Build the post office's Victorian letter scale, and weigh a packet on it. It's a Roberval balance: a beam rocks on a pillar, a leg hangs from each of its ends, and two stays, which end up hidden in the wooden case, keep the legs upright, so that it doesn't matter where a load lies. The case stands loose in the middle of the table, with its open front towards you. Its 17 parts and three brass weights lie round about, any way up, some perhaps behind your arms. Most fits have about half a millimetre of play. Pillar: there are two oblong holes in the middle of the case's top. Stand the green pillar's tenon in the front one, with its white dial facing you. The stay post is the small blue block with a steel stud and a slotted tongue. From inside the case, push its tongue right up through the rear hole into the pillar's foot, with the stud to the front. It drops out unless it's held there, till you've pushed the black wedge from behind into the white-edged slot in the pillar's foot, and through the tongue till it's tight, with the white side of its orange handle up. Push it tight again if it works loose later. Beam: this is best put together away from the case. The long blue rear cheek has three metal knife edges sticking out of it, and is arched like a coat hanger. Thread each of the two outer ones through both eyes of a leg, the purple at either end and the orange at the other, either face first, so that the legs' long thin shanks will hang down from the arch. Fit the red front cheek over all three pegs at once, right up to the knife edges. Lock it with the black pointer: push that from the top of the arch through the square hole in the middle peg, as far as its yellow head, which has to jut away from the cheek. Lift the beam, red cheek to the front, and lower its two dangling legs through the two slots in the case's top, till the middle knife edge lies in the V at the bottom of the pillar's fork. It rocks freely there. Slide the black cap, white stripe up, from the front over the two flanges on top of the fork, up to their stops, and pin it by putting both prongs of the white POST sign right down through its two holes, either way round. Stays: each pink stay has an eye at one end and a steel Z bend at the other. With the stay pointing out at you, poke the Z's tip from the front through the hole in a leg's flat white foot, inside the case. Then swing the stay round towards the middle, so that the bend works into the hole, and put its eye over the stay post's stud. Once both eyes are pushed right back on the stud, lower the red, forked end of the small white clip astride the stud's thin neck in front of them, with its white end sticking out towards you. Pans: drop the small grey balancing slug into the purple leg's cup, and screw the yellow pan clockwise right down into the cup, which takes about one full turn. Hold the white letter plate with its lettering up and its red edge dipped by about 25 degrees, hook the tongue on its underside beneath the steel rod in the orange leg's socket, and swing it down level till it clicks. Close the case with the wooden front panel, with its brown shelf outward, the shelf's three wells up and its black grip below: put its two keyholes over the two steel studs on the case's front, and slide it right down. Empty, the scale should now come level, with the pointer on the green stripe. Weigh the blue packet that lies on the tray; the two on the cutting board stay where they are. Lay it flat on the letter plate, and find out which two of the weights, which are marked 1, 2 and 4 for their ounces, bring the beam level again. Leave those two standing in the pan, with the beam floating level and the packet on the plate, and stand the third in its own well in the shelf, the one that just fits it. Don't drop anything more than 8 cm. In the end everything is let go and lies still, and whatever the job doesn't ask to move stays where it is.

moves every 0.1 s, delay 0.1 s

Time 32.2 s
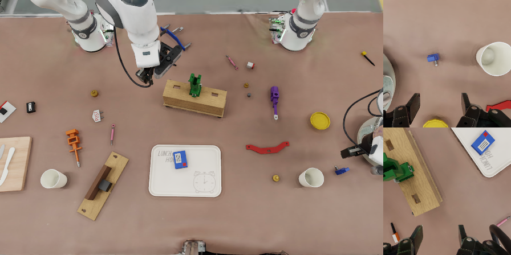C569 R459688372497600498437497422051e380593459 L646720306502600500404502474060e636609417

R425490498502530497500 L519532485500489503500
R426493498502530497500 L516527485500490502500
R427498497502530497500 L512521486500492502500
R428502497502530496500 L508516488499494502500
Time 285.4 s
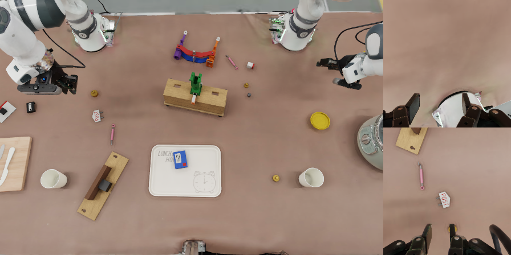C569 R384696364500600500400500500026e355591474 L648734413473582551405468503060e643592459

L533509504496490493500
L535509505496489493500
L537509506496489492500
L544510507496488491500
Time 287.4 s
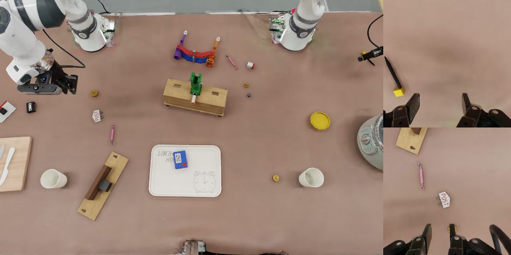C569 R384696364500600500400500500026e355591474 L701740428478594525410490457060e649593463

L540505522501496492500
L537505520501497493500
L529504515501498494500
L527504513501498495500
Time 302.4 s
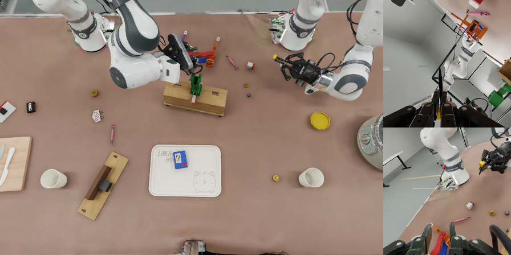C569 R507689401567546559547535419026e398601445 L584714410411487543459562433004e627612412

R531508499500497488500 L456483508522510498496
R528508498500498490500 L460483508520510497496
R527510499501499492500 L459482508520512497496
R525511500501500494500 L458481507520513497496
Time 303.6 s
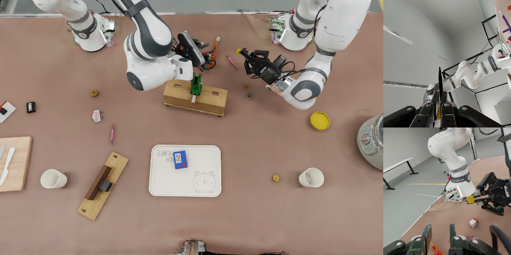C569 R517691406568538562555530422026e404604443 L548703413422470556452585479004e611614414

R513511491500502498500 L487485509510509498496
R513511492500502498500 L489485508509508498496
R513511492500502498500 L489485508509508498496
R512511492500502498500 L490486508508508498496
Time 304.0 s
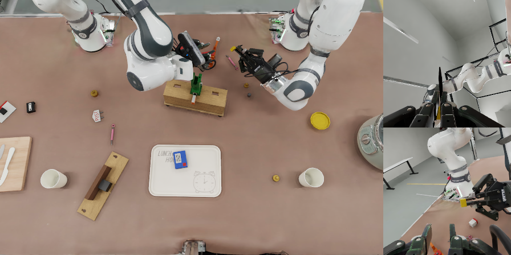C569 R517691406568538562555530422026e404604443 L543701414425467558452587487004e609615414

R512511492500502498500 L491487509508508499496
R512511492500502498500 L491487509507508499496
R512511492500502498500 L492488508507507499496
R512511492500502498500 L491488508507507498496
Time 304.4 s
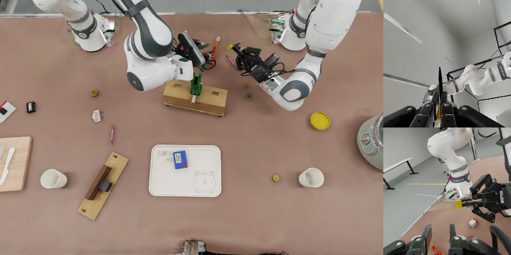C569 R518691406568538562555530422026e404605443 L540699415427465559452587491004e607615414

R511510493 L494489508507507498496
R508508495 L496490507506506498496
R505504497 L499491507505505499496
R503499498 L500491506504505499496
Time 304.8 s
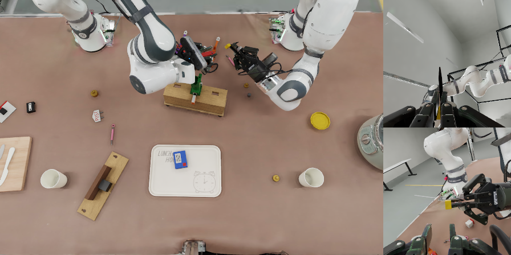C569 R520694404569538561554529421026e406606442 L538698415428465559452588494004e607615414

R501497499 L500491506504505499496
R500496499 L500491506504505499496
R500497500 L500491506504505499496
R499498500 L500492506504505499496
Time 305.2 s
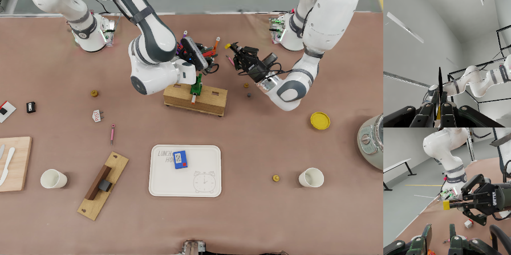C569 R521694404570538561554529421026e407607441 L538698415428464559452588494004e607615414

L500492507504505499496
L500493506503504499496
L501494506503504499496
L501495505503503499496
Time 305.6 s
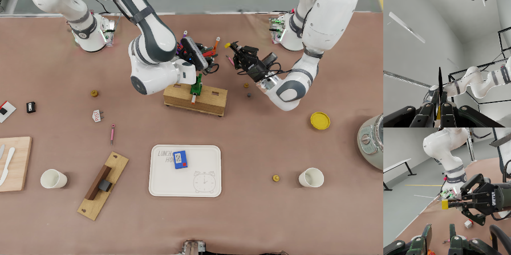C569 R521694404570537561554529421026e407607441 L538697415429464560452588496004e606615414

L501495505503503499496
L501495505502503499496
L501495505502503499496
L501495505502503499496
L501495505502503499496
L501495505502503499496
L501495504502503499496
R499499502 L501496504
R499499502 L502497503
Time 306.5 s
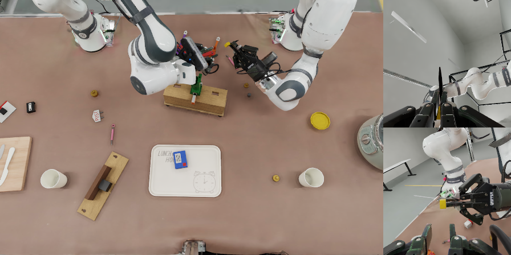C569 R521694404570537561554529421026e407607441 L538697416429463560452588499004e606615415

R499499501 L502498502
L502498501
L502498501
L502498501
L502498501
R499499502 L502498501
L502498501
L502498501
L502498501
L502499501
L502499502
L502499502
L502499502
R506494502 L502499502
R512490504 L502499502
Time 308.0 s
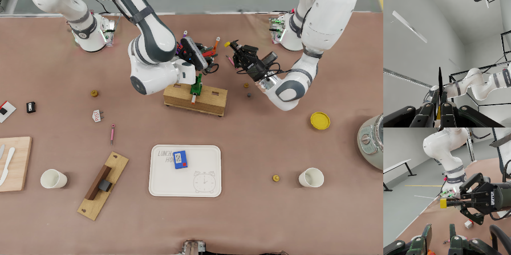C569 R521694404570537561554529421026e407607442 L538696416430462560453588500004e606615415

R518487506501499500500 L501499502
R522486506 L501499502
R522490506
R520496505
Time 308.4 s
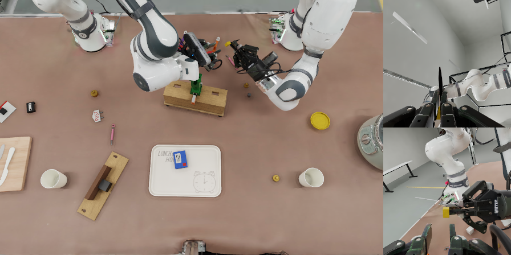C569 R524690406570536562555528421026e406606442 L538696416430463561453588500004e606615415

R518501505
R516504504
R515506504
R515507503
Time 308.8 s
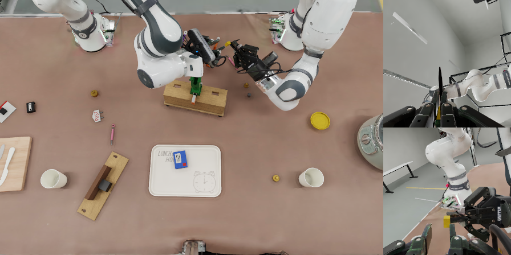C569 R527689409570535562555528422026e407606443 L539696416430463561453588500004e606615415

R515508503
R514508502
R512508500
R511508499
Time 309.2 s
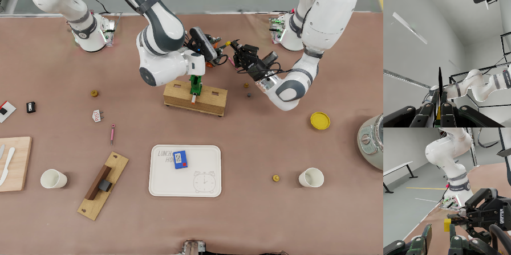C569 R529689410570535562555528421026e407606443 L539696416430463561453588500004e606615415

R510508498
R509508497
R509508497
R509508497
R509508497
R509508497
R509507497
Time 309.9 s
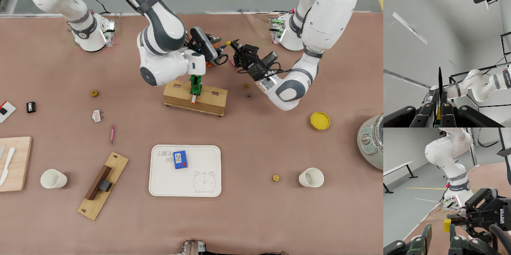C569 R529689410570535562555528421026e408607443 L539696417430463561453588500004e606615415

R508506497
R505504497
R502502498
hold
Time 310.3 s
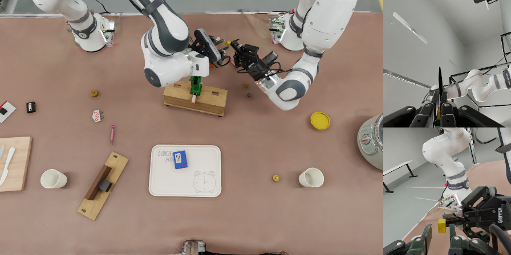C569 R532691410569536562555530422026e410608443 L539696417430463561453588500004e606615415

R498498499
R498497499
R498498499
R498498499
R498498500
